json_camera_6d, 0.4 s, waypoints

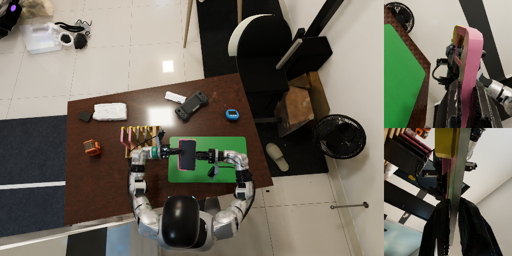R 14 126 961, -99 -4 9, -10 18 -98, 8. L -49 106 963, 99 -7 -11, -9 19 -98, 10. Camera 1151, -1 -35 -94
{"right": {"position": [0.014, 0.126, 0.961], "rotation": [-0.024, 0.982, 0.186, -0.100, 0.183, -0.978], "gripper": 0.008}, "left": {"position": [-0.049, 0.106, 0.963], "rotation": [-0.093, -0.978, -0.186, -0.092, 0.195, -0.977], "gripper": 0.010}}

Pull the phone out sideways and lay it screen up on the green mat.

{"right": {"position": [0.063, 0.128, 0.957], "rotation": [-0.029, 0.984, 0.178, -0.101, 0.174, -0.980], "gripper": 0.002}, "left": {"position": [-0.050, 0.106, 0.963], "rotation": [-0.093, -0.978, -0.187, -0.090, 0.196, -0.977], "gripper": 0.000}}
